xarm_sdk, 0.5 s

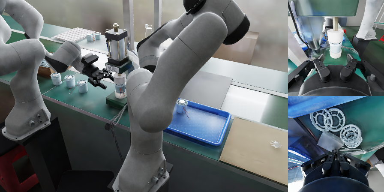R 396 -78 43, 13 57 -81, -98 21 -1, 1. L 339 101 85, 0 -93 -38, -100 0 1, 80. Camera -515 -587 744, 72 40 -57, 48 -88 -1
right.set_servo_cartesian([395.8, -78.4, 42.9, -179.3, 35.5, -101.8])
right.set_gripper_position(13)
left.set_servo_cartesian([339.4, 100.8, 85.4, 178.9, -67.9, -89.1])
left.set_gripper_position(800)

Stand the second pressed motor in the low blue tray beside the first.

right.set_servo_cartesian([354.5, -59.7, 87.1, -180.3, 49.3, -94.3])
right.set_gripper_position(413)
left.set_servo_cartesian([339.2, 100.8, 85.6, 178.8, -68.0, -89.0])
left.set_gripper_position(799)
